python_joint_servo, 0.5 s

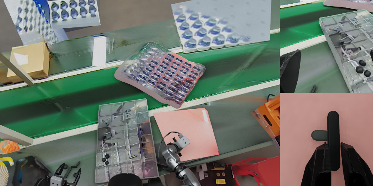R joints -20 -39 35 3 89 -14 -79, 265 -294 14, 33 -61 -72, -88 -47 0, 13. L joints 17 18 76 -40 -21 47 -79, 161 288 199, 91 -32 -27, -32 -95 4, 80. Camera 63 -43 1138, 45 -2 -90, -7 -100 -1
right.servo_j([-0.355, -0.686, 0.617, 0.055, 1.547, -0.253, -1.379])
right.gripper.move(0.013)
left.servo_j([0.290, 0.319, 1.326, -0.700, -0.368, 0.820, -1.377])
left.gripper.move(0.080)

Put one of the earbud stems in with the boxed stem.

right.servo_j([-0.188, -1.039, 0.487, -0.391, 1.707, -0.157, -1.335])
right.gripper.move(0.000)
